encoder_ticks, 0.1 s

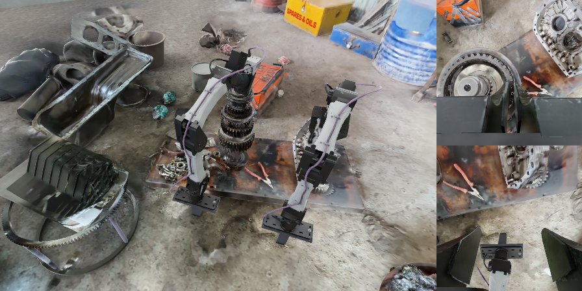R joints -12 86 110 -86 -5 -9, 280 -260 413, 47 -2 -88, -3 -100 0, 87. L joints -16 87 112 -57 5 3, 374 86 491, 79 -33 -52, -38 -93 1, 8. Camera -552 -68 1095, 67 21 -72, 31 -95 1
1912,3031,3302,1064,1992,1944,87,1862,3041,3325,1404,2109,2078,8

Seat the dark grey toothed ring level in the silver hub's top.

1912,3031,3302,1064,1992,1944,87,1862,3045,3328,1406,2108,2079,0
